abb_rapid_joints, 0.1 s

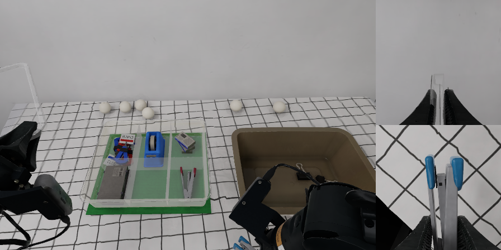R joints 62 77 -41 -4 50 15, 115 -98 96, 7 9 -99, 75 -66 0, 18. L joints 5 40 -9 20 -29 70, 267 283 269, 100 -6 0, 0 0 -100, 6. Camera 13 18 546, 69 2 -73, 0 -100 -3
T_ROB_R: MoveAbsJ [62.3,77.2,-40.7,-3.9,50.3,15.3], vmax, fine, tool0;
T_ROB_R: g_MoveTo 18.2;
T_ROB_L: MoveAbsJ [4.7,40.0,-8.7,19.5,-28.6,70.5], vmax, fine, tool0;
T_ROB_L: g_MoveTo 5.9;

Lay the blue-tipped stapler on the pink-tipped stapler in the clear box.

T_ROB_R: MoveAbsJ [59.3,83.2,-49.8,-4.4,54.8,20.7], vmax, fine, tool0;
T_ROB_R: g_MoveTo 12.9;
T_ROB_L: g_MoveTo 0.0;
